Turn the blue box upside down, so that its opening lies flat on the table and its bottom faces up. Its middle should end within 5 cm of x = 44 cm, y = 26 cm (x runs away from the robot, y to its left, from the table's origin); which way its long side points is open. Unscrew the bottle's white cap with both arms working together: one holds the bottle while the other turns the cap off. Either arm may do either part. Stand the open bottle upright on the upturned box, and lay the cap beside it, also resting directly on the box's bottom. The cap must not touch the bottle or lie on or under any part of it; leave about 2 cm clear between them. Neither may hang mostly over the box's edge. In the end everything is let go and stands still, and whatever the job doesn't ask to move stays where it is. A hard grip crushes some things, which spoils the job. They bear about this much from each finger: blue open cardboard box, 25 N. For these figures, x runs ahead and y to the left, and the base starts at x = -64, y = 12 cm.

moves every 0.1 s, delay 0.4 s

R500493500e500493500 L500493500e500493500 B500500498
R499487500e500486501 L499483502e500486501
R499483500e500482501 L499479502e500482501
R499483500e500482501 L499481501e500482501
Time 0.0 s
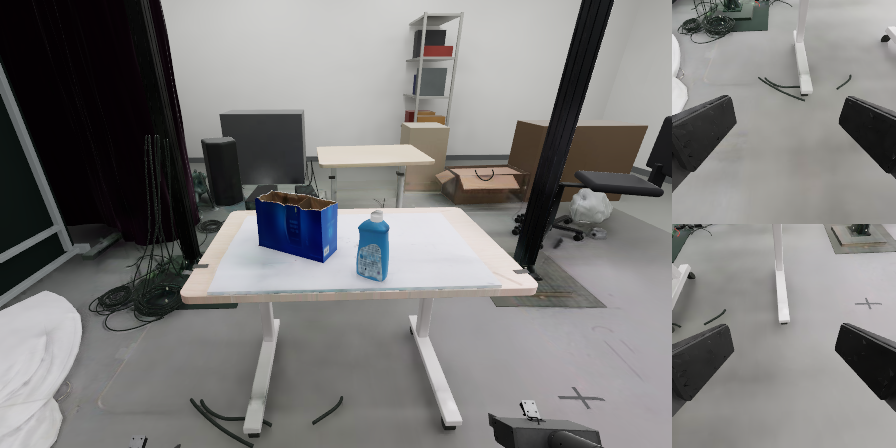C525 R601681370501570572600502496087e605636248 L400689358499566575600502499086e395639232 E500524

R499483500e500482501 L500481501e500482501
R500483500e499482501 L500480501e500482501
R499483500e499482501 L499480502e501482501
R499483501e500482501 L499481502e501482501
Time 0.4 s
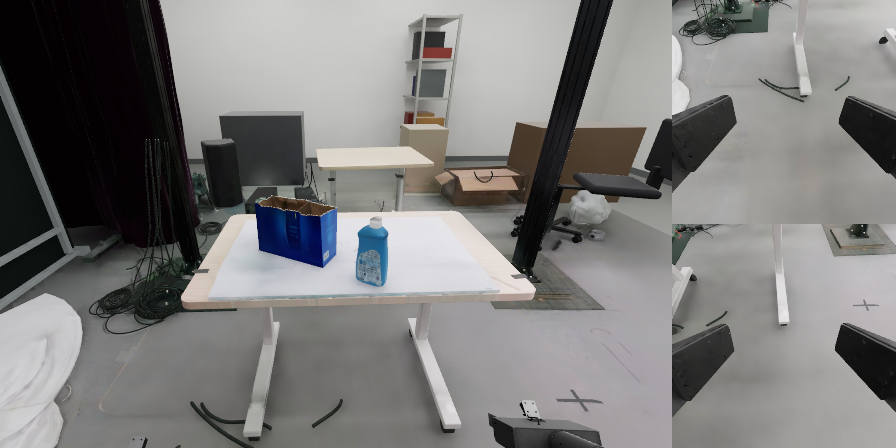C524 R600678371501570572600502496087e605633249 L400686360499566575600502499086e394636234 E500524

R499483501e500482501 L500481501e500482501
R499483500e500482500 L500480501e500482500
R499483500e500482500 L499480501e500482501
R500482500e500482501 L499480501e500482501
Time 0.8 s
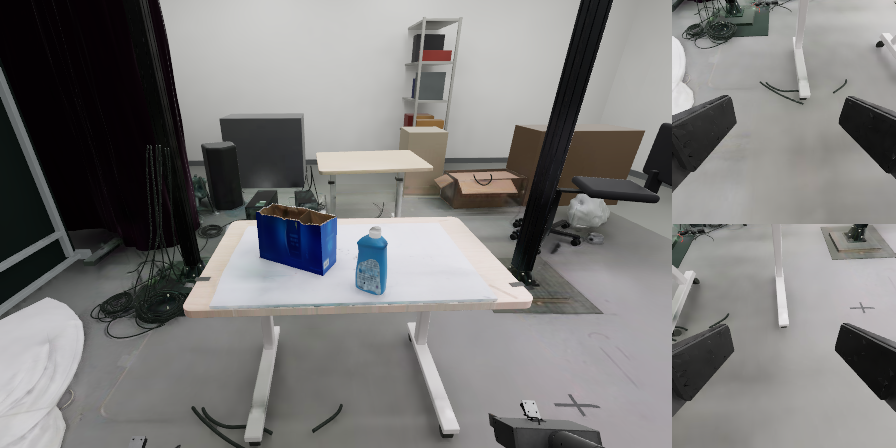C525 R602680372501570572600502497087e606636249 L401689359499566575600502500086e396639233 E500524

R500482500e500482501 L500481501e500482501
R499483500e500482501 L499481501e500482501
R499483500e500482501 L499480501e500482501
R499483500e499482501 L500480502e500482501
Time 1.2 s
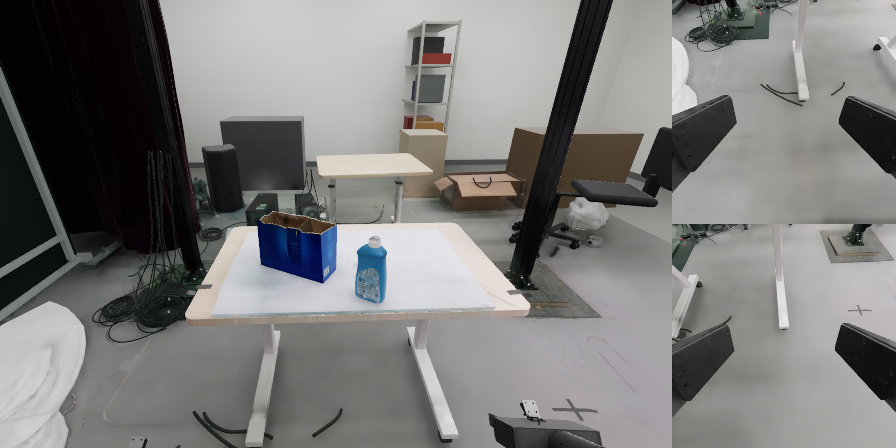C524 R601678371501570572600502496087e605633248 L400686359499566575600502499086e394636234 E500524

R499483501e499482501 L500481502e500482501
R499483501e500482501 L499481501e500483500
R499483500e500482500 L499480501e500483500
R499483500e500482500 L499480501e500482501
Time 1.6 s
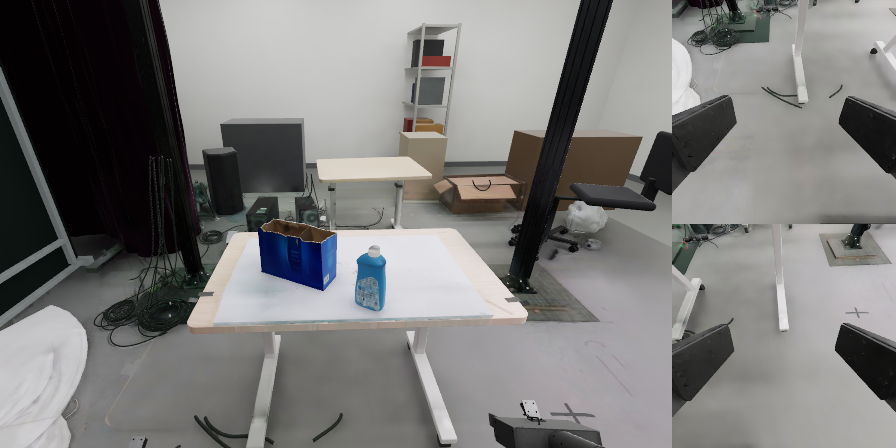C525 R601679370502570572600502496087e605635247 L400687358500566575600502499086e394637233 E500524

R499483500e500482500 L500481501e500482501
R500483500e500482500 L500481501e500482501
R500483500e500482500 L499480501e500482501
R499482500e500482501 L499480501e501482501
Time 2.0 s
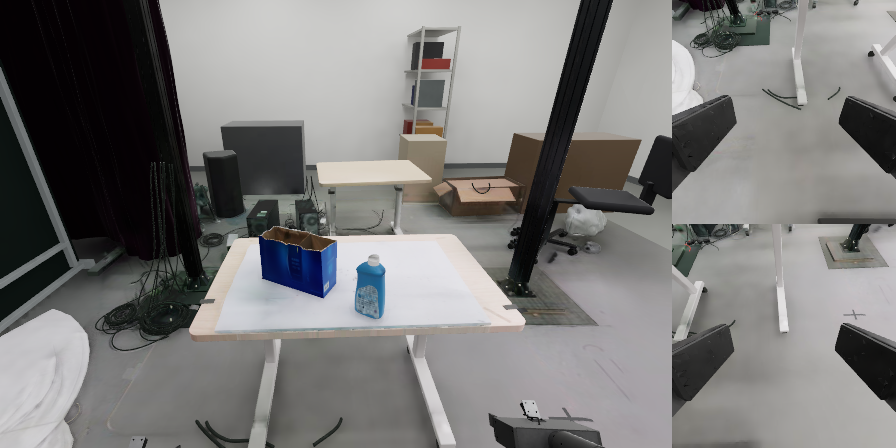C525 R603682368502570572600502495087e606637246 L402690358500566575600502498086e396640233 E500524

R499483500e500482501 L499481501e501482501
R499483500e500482501 L500481501e500482501
R500490500e499489501 L499487502e500489501
R500497501e499496501 L499494502e500496501
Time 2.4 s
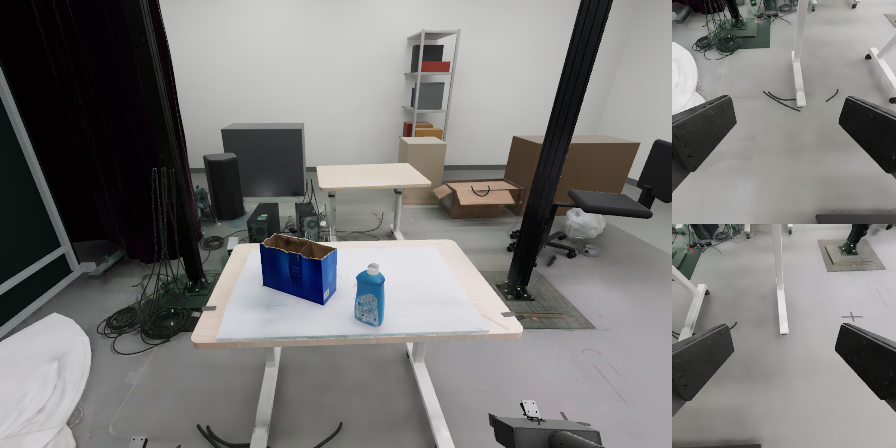C524 R601677370501570572600502496087e605633248 L400685359499566575600502499086e395635233 E500524

Re500499501 L500498501e500500501
Re500499501 L500498501e500500500
Re500500500 L500498501e500500501
L499498501
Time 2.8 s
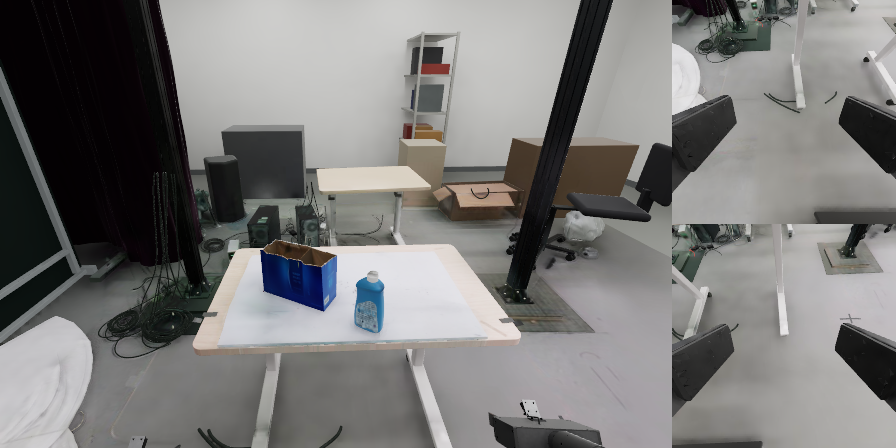C525 R600679374501570572600502497087e604635252 L399688362499566575600502500086e394638236 E500524

L499498501
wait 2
R493493495499499501494 L502496503500504500494
R488487490497497502494 L504492506500507500494
R478477483494495504483e519495503 L505485510500513500484
R469468476493493506484e523493507 L507479513500519500485
R468465474493492506481 L505477513501520500480
R467465474492492506484 L506476512502520500483
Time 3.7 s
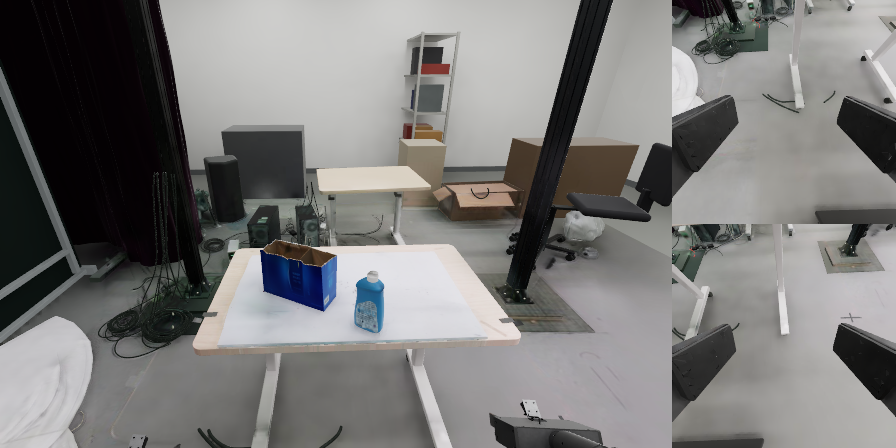C525 R597677372499571570600504498082e606635252 L400686363503566575600502495082e387636238 E500524

R467464475493493506480e514490519 L505476510502519500480
R467465475493493506484e516488522 L505475509503519499484
R469464475493492506480 L504476507504519499480
R468465474492492506484 L505476506504519499484
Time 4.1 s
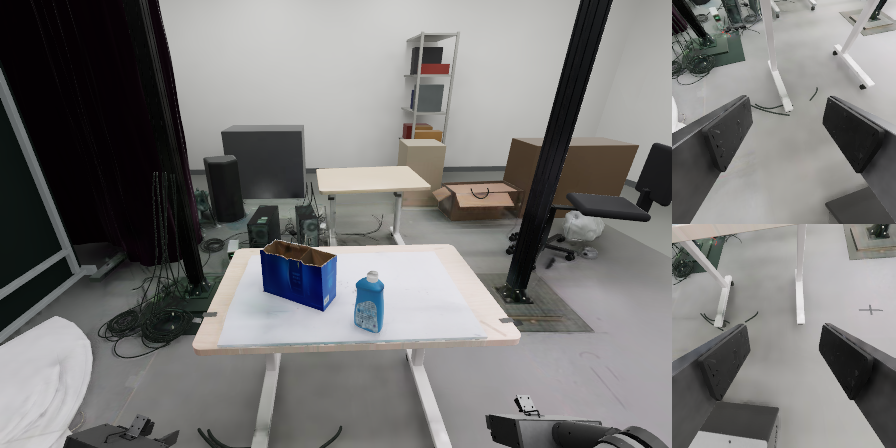C525 R584663361485578561599513508054e611633256 L403677368525565572594502466054e366626247 E500524

R467465475493492506481 L505477504504518498480
R481479487496496504484e499492516 L500483504503509498484
R481479486496496504494e498491517 L499483504503509498494
R486484488497496502500 L502487502503509499500
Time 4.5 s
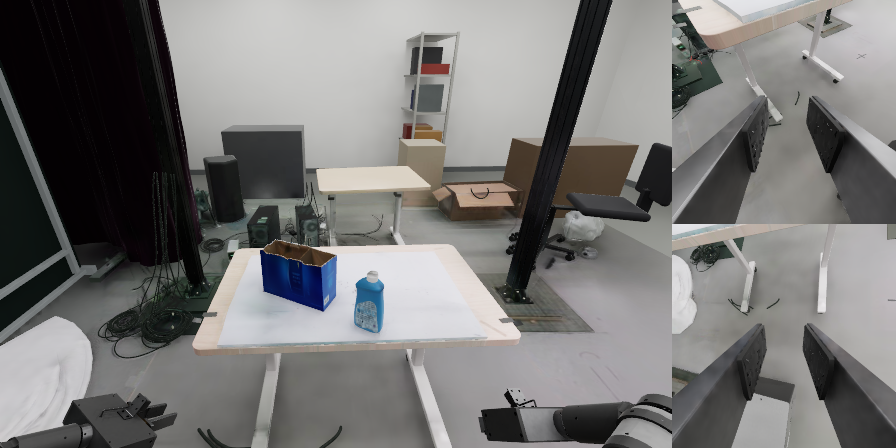C525 R571650351472582551596523516028e613629264 L406668371544561566581504442028e349611257 E500524

R481479486496495503488 L506481502503510496489
R471469477493493506489 L507477501506516497490
R465463475494492507500 L508473500507517496500
R467465474493492506500 L508475497507518496500
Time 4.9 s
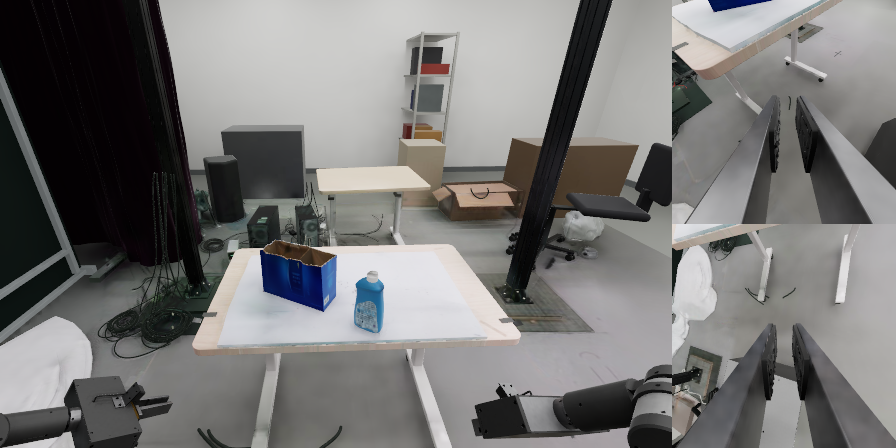C525 R561639344463583542593531521012e610626273 L405662372556558560569507428011e342598265 E500524

R466464474493492506500 L509474498508518495500
R467463475494492507500 L510473498509517495500
R466462474493492507500 L511472496510516494500
R466463474493492507500 L512473495510516494500
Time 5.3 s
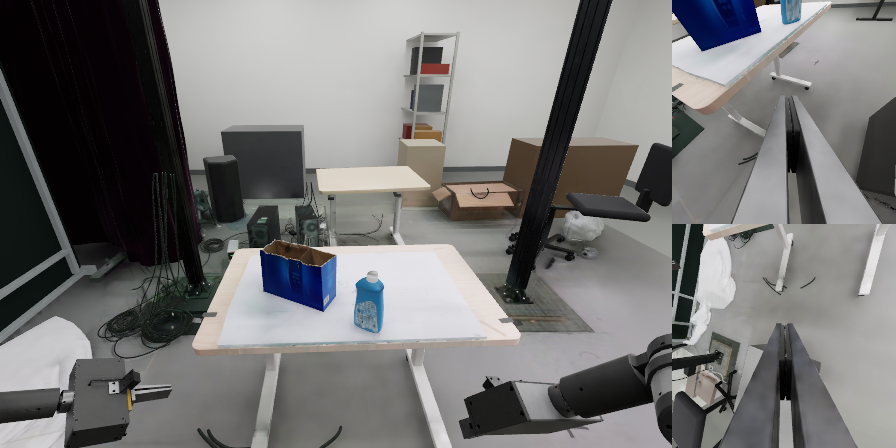C525 R549627334453583530588540527000e602621282 L408653372571550550551512415000e347601268 E500524

R472469478495493506500e496479517 L510478495508514495500
R478476483496494504500e508481515 L508482495506511496500
R487485489497496502500 L506487498505506497500
R491490493 L504492499503503498500
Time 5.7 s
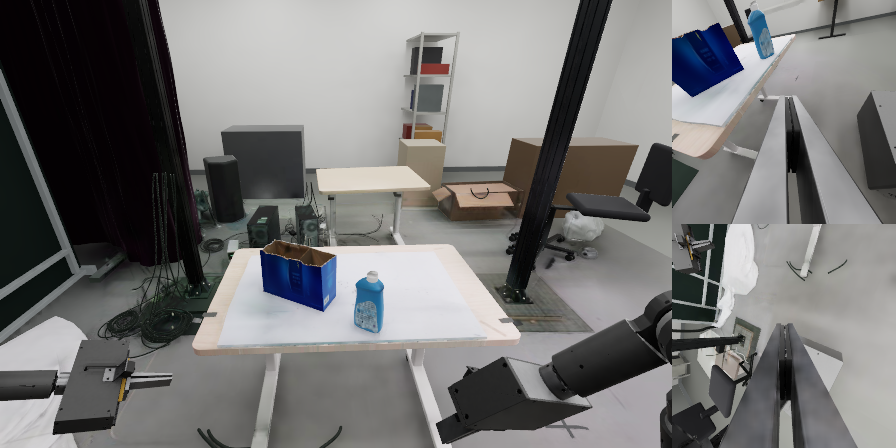C525 R532609322440579513578554532000e591612293 L412641370587537534527523406000e354601278 E500524

R496495497e506496503 L502497499
Re509498501
hold
hold
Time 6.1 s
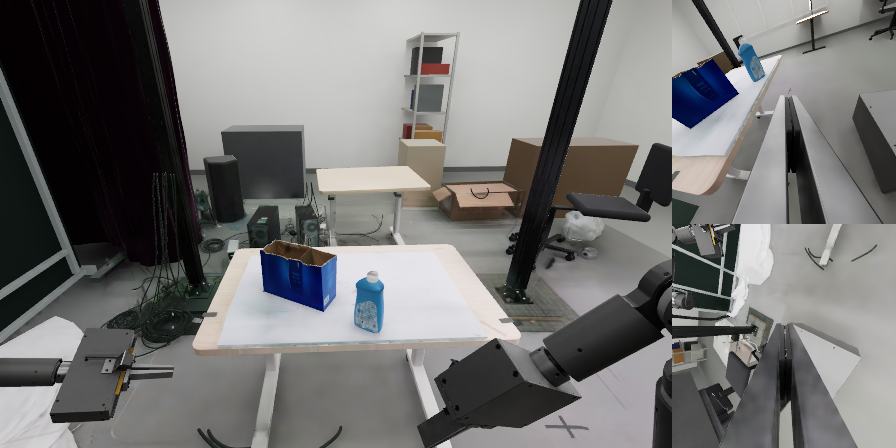C525 R526602316436577506574559533000e590606297 L415636369591530527518529406000e358599284 E500524

hold
B505501500
B510501500
B515502500
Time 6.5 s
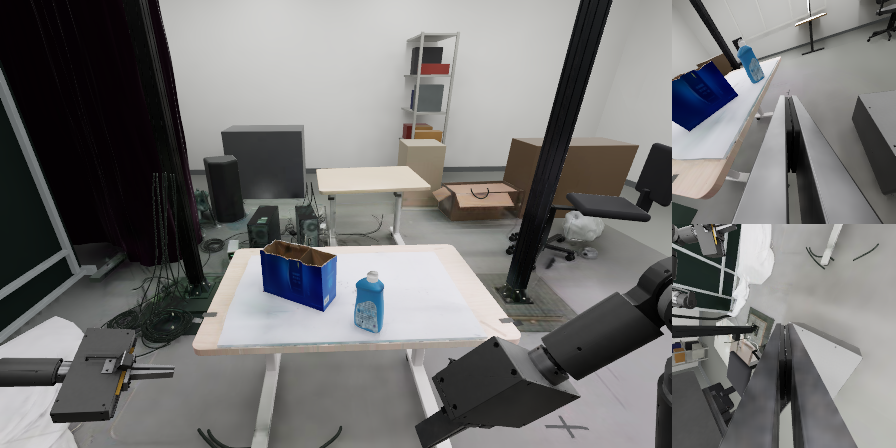C525 R525602316436577506574559533000e591605299 L415635369592530526517529406000e358599285 E500524

B518503499
B519503499
B519504500
B519504499
B519504499
B519504499
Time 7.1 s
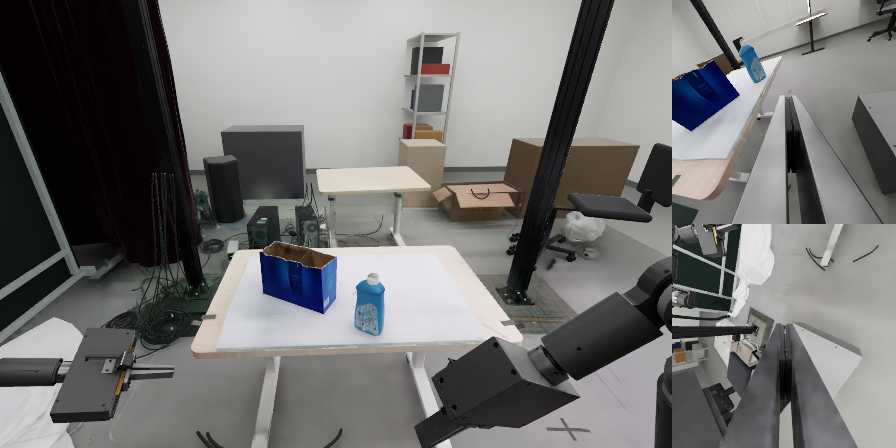C524 R530601310436577506574559533000e595605291 L420635363592530526517529406000e362598279 E500524

B519504499
B519504499
B519504499
B519504499
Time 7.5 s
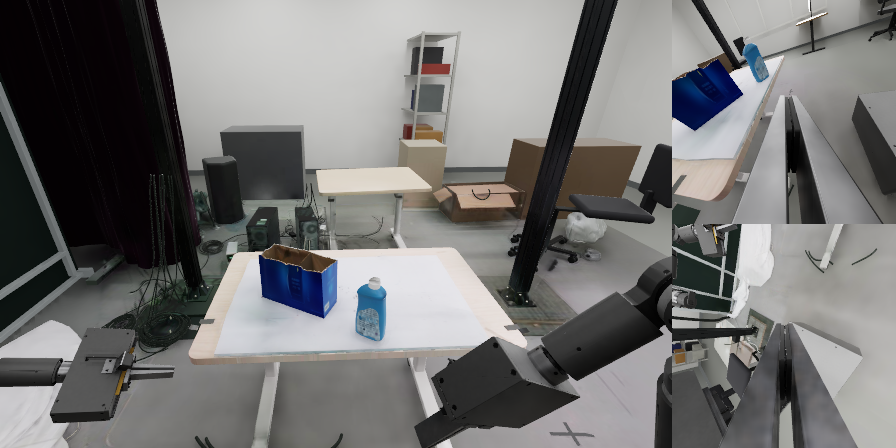C525 R528603313436577505574559534000e594606295 L418636365591530527518529406000e361600280 E500524

B519504499
B519504499
B519504499
B519504499
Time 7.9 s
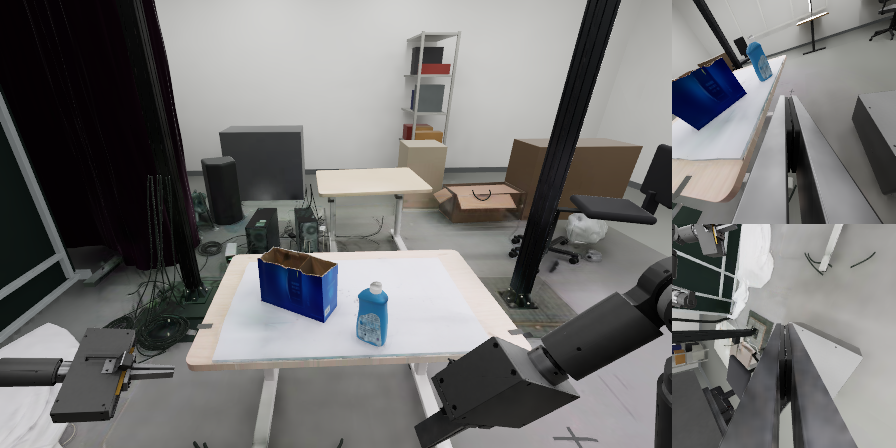C525 R527601314436577506574559533000e592605296 L417635367592530526517529406000e359598283 E500524

B519504499
B519504499
B519504499
B519504499
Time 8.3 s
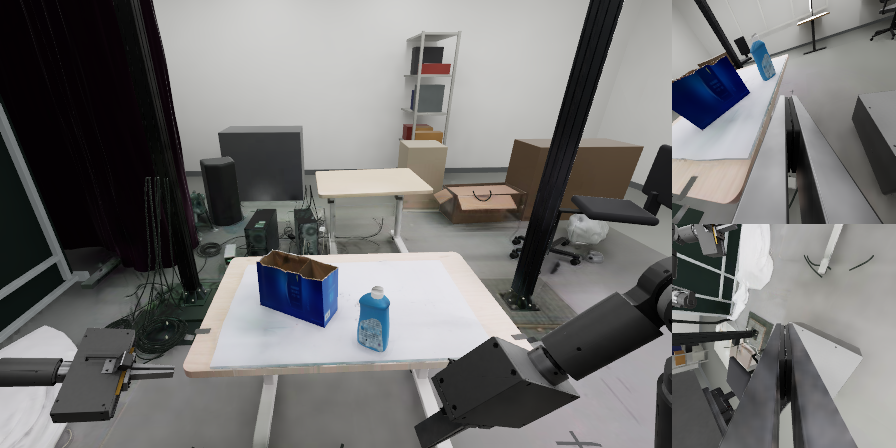C525 R524600316437577507574559532000e589603297 L415633370592530525516529406000e356597287 E500524

B519504499
B519504499
B519504499
B519504499
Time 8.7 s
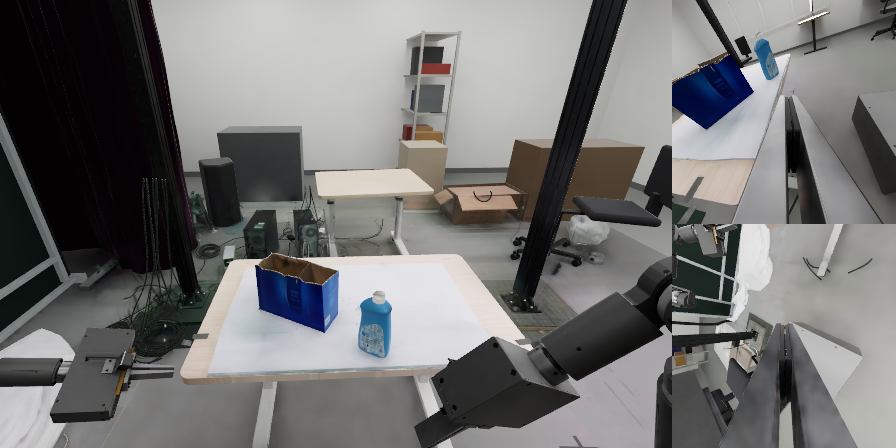C525 R528602315436577506574559533000e593605296 L418635368592530526517529406000e360599284 E500524

B518504499
B518504499
B518504499
B519504499
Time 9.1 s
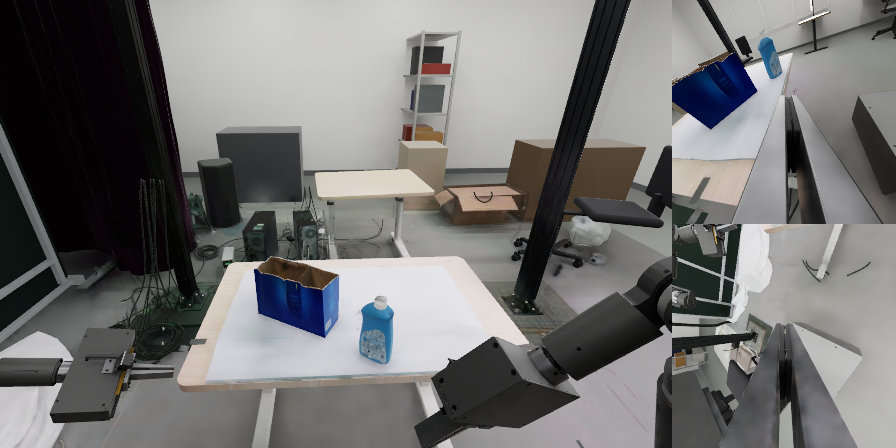C524 R526598315437577507574559532000e591601296 L416631369592530525516529406000e358594285 E500524

B519504500
B519504499
B519504499
B519504499
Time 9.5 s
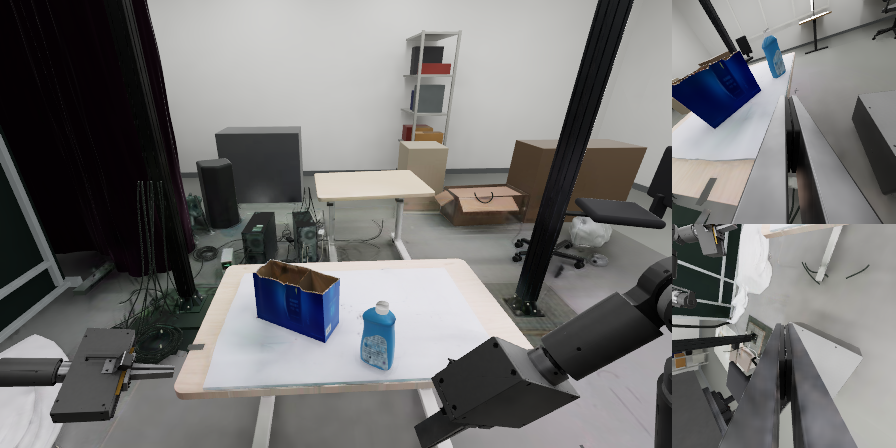C524 R527599315436577506574559533000e592602297 L417632369592530526517529406000e359596284 E500524

B519504499
B519504499
B519504499
B519504499
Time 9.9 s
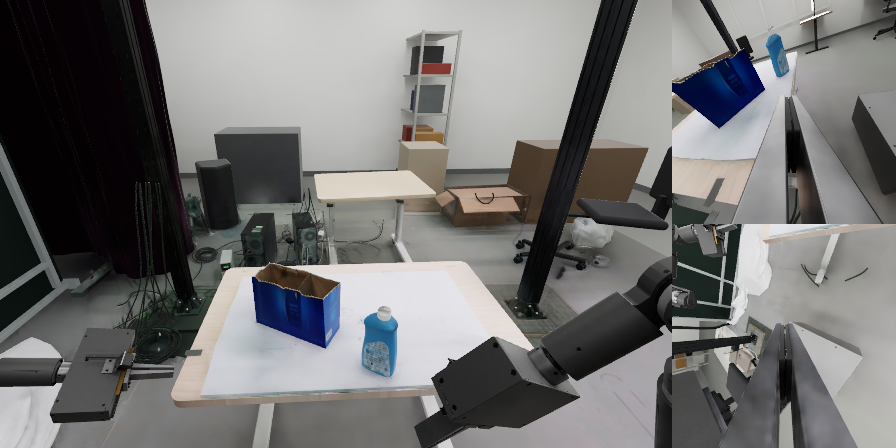C524 R523606316436577506574559533000e589610298 L413640369592530527518529406000e356603284 E500524

B519504499
B519504499
B519504499
B519504499
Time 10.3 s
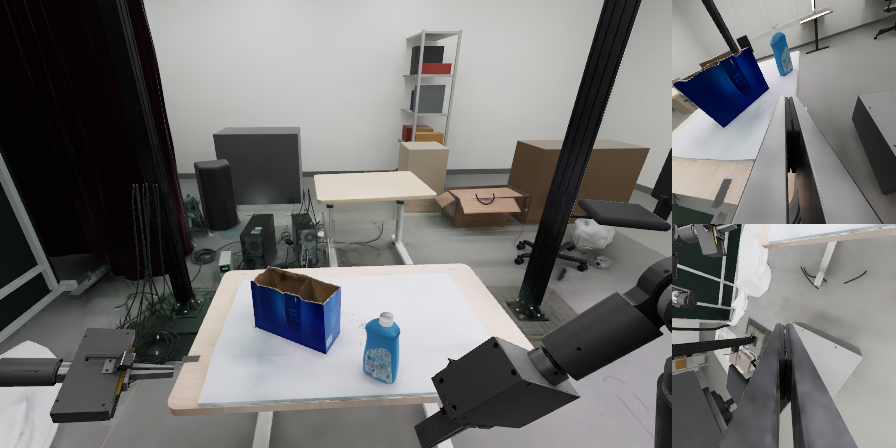C525 R524603312436577506574559533000e590606293 L414636366592530526517529406000e357600281 E500524

B519504499
B519504499
B519504499
B519504499
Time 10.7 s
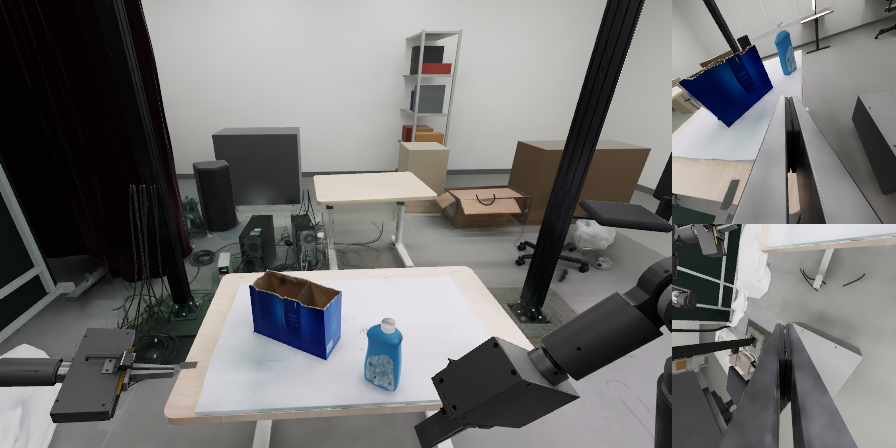C525 R530605312436577506574559533000e595608293 L420638366592530526517529406000e362602281 E500524

B519504499
B519504499
B519504499
B519504500
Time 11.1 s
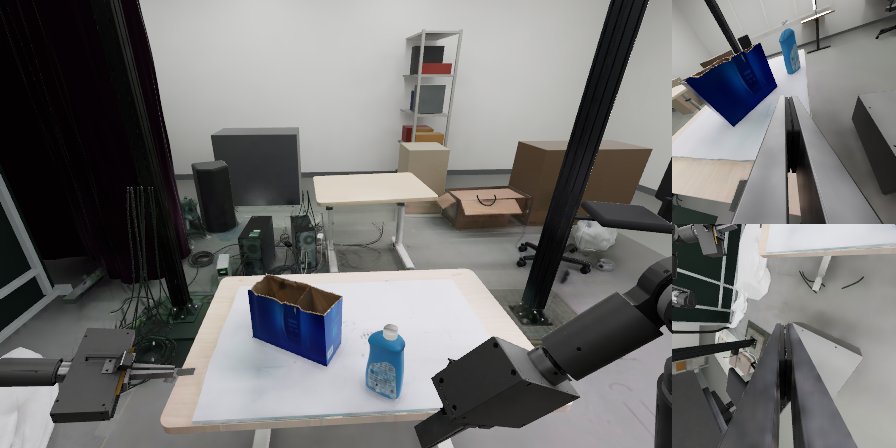C525 R528601314436577506574559533000e593604295 L418634368592530526517529406000e360597283 E500524

B519504500
B519504499
B519504499
B519504499
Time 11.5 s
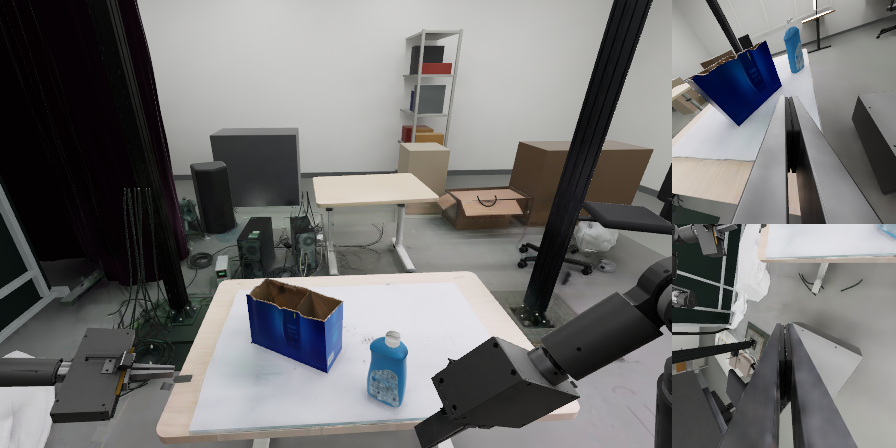C525 R526602312437577507575559532000e591606293 L417635368592530524515529406000e358599285 E500524

B519504499
B519504499
B519504499
B519504499
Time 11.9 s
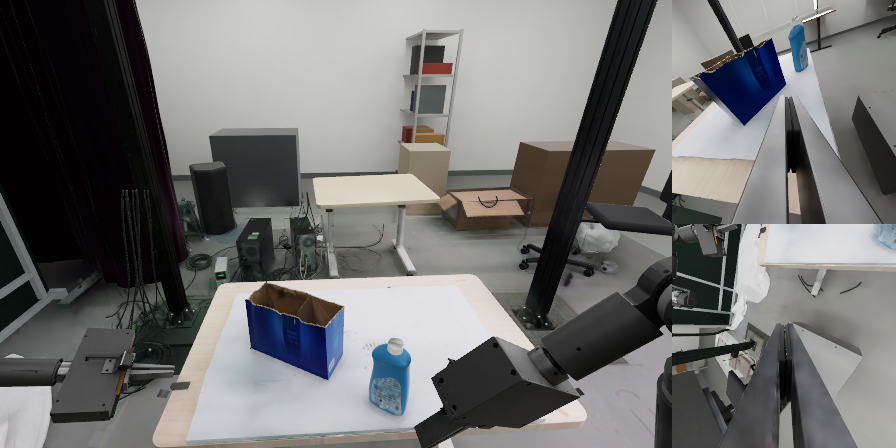C524 R528601313436577505574559534000e594605295 L417635365591530527518529406000e361598280 E500524

B519504499
B519504499
B519504499
B519504499
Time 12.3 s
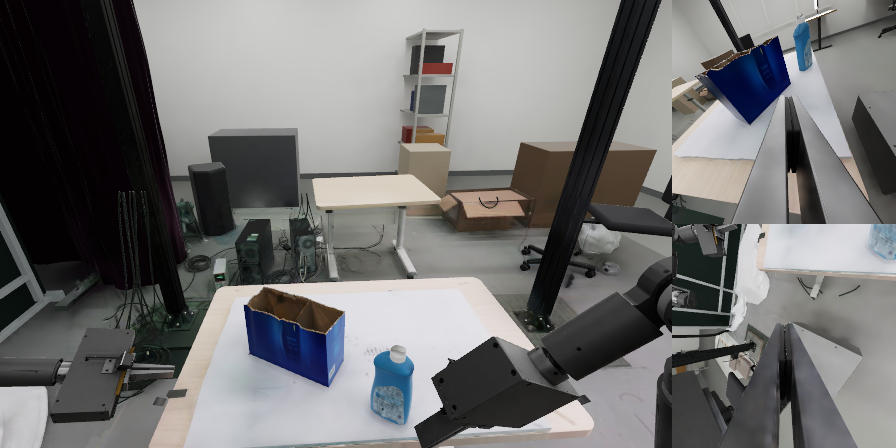C524 R526601314437577507574559532000e592605295 L417635368592530525516529406000e359598284 E500524

B519504499
B519504499
B519504499
B519504499
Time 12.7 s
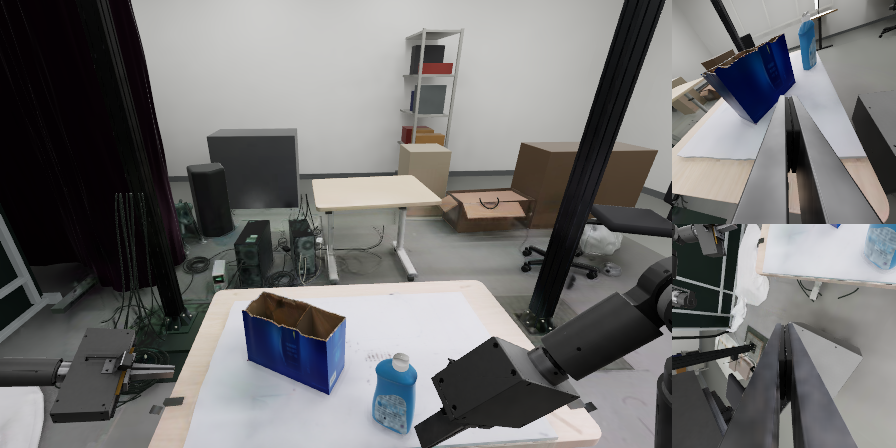C525 R527599310436577505574559534000e593602293 L417632363591530527518529406000e360595278 E500524

B519504499
B519504499
B518504499
B518504499
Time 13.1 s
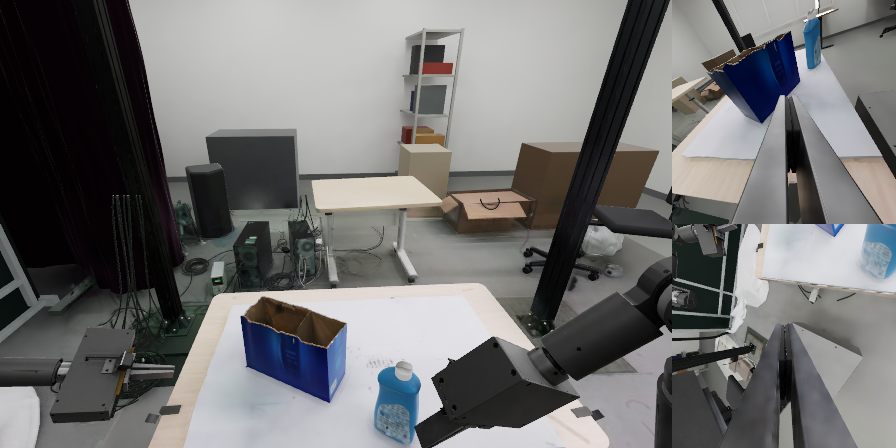C524 R527604313436577506574559533000e592608295 L417637367592530526517529406000e359601282 E500524

B518504499
B519504499
B519504499
B519504499
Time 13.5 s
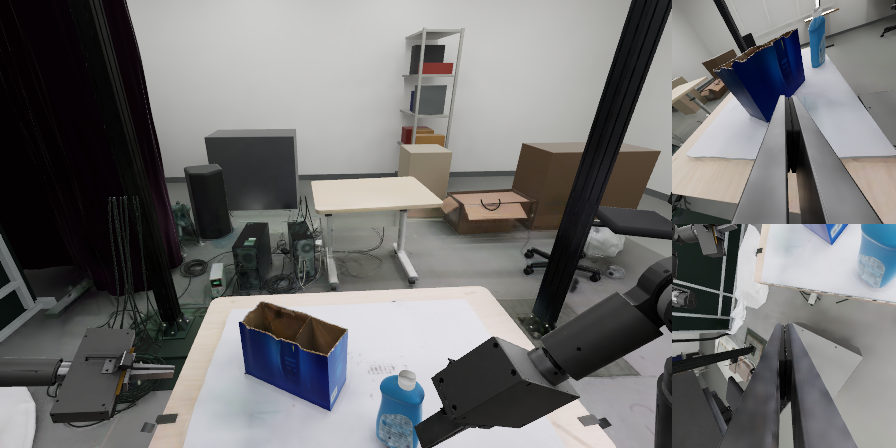C524 R527598318436577506574559533000e593602299 L417632371592530526517529406000e360595286 E500524

B519504499
B519504499
B519504499
B519504499
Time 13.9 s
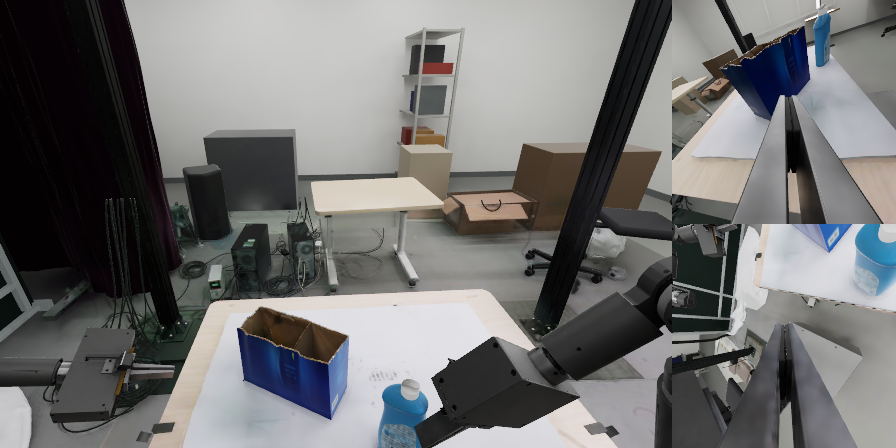C525 R526603314437577506574559533000e591607295 L416637368592530526517529406000e358600284 E500524

B519504499
B519504500
B519504500
B519504499
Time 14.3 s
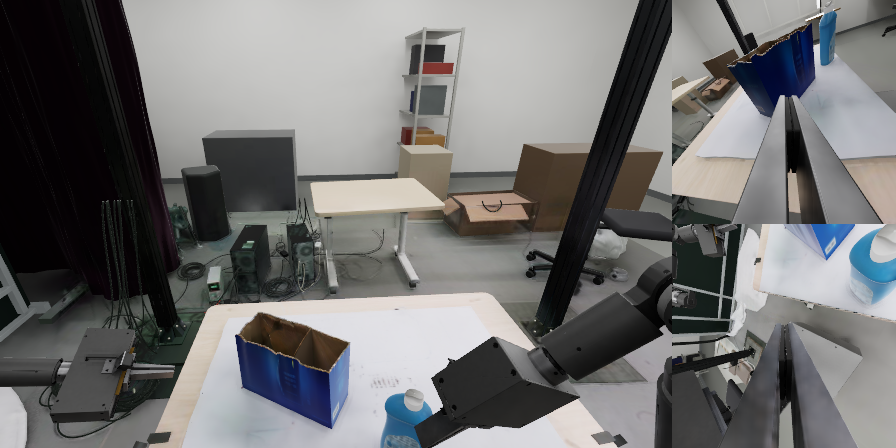C525 R527602314436577506574559533000e592606295 L417635367592530526517529406000e359599283 E500524

B519504499
B519504499
B519504499
B519504499
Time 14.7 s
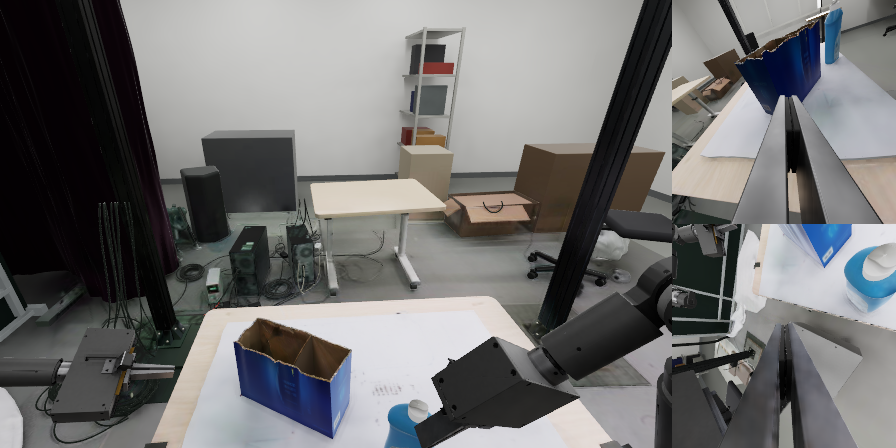C525 R529603314436577506574559533000e595607295 L420637367592530526517529406000e362600283 E500524

B519504499
B519504499
B519504499
B519504499
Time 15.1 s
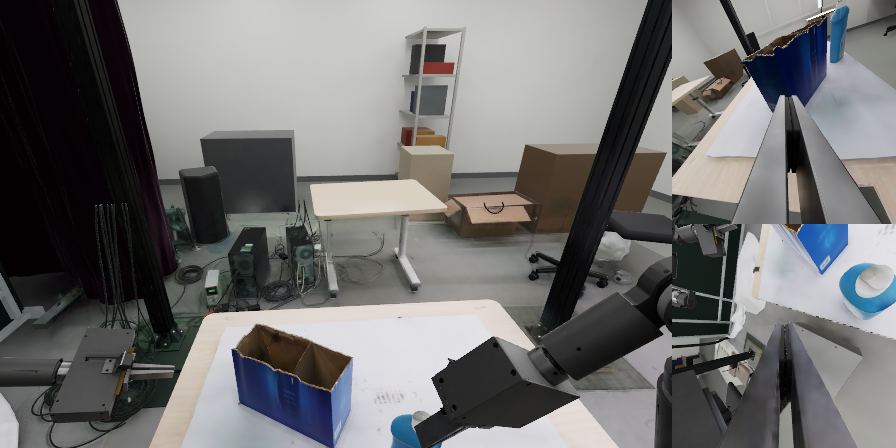C524 R526602313437577506574559533000e592605294 L417635367592530526517529406000e359599283 E500524

B519504499
B519504499
B519504499
B519504499
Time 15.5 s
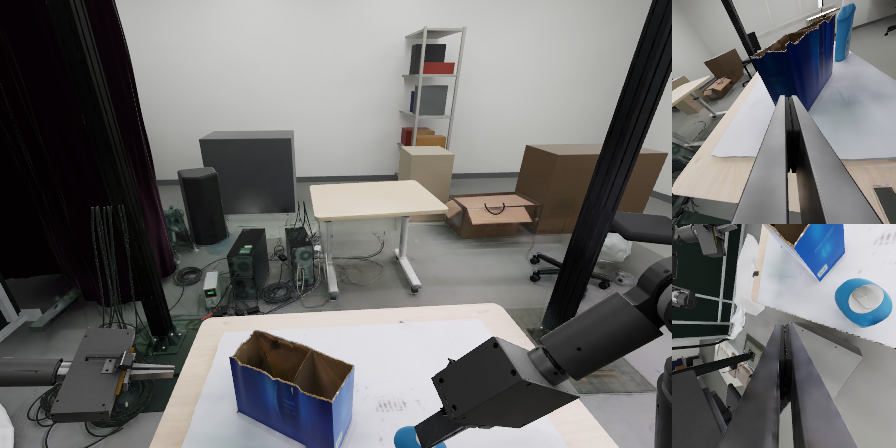C525 R531603310436577506574559533000e597607291 L421637363592530526517529406000e364600279 E500524

B519504499
B519504499
B519504499
B519504499
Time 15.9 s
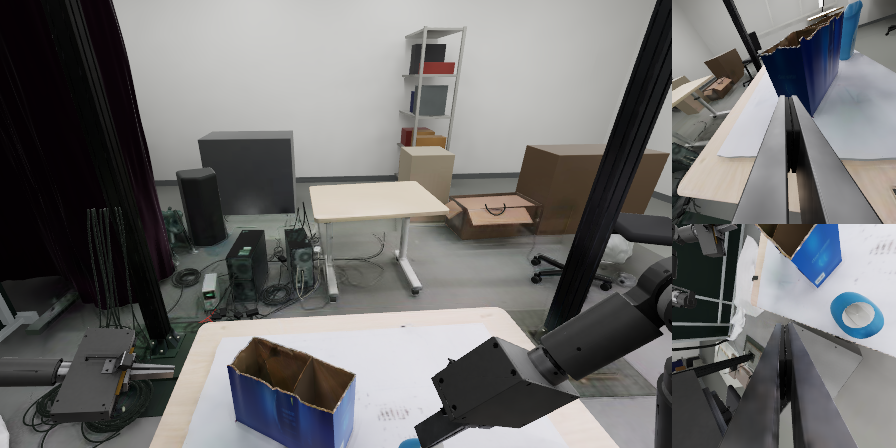C524 R527602314436577506574559533000e593606295 L417636367592530526517529406000e360599283 E500524

B514503499
B509503500
hold
hold
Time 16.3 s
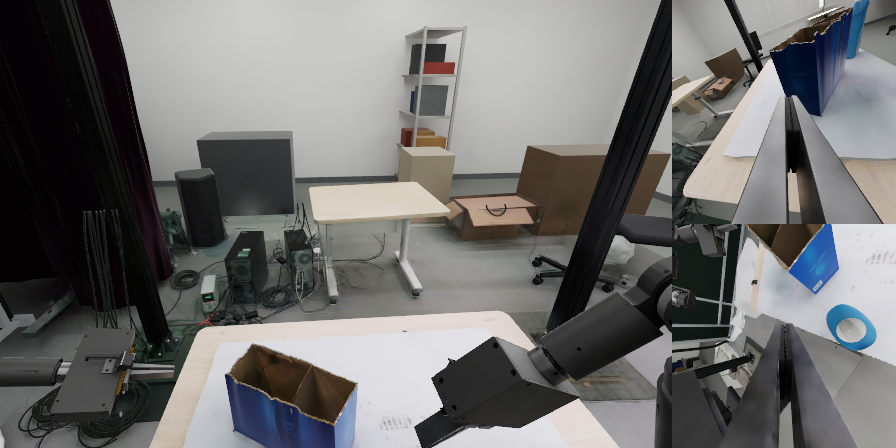C525 R528603314436577506574559533000e594607296 L418637368592530527518529406000e361600283 E500524

hold
E510618
E510618
E503572
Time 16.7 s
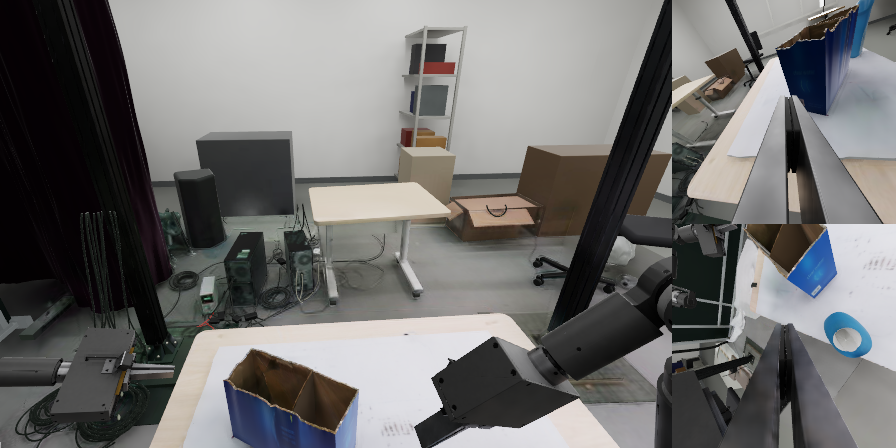C525 R527601317436577506574559533000e593605299 L417635370592530526517529406000e360598285 E500529

E500518
hold
hold
R495505505499500501500 L507503500
